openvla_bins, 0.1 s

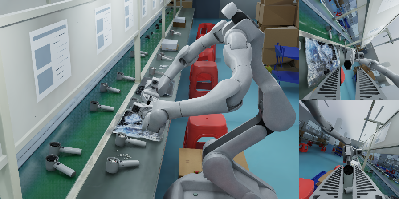R 4 16 1806, -1 26 -97, -94 -33 -8, 28. L 6 28 1741, -2 -21 98, 36 -91 -19, 46. Camera 865, 0 -94 -34

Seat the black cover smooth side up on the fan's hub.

129 129 127 127 127 127 52 128 127 129 129 128 128 97
